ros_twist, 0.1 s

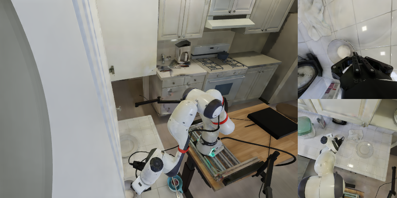R 627 131 50, 30 -11 -95, -89 33 -31, 5. Camera 693 495 1043, -29 -74 -60, -93 36 0

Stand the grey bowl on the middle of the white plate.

twist: {linear: {x: -0.003, y: -0.010, z: 0.022}, angular: {x: 0.00, y: 0.00, z: 0.00}}
gripper: {position: 0.001}
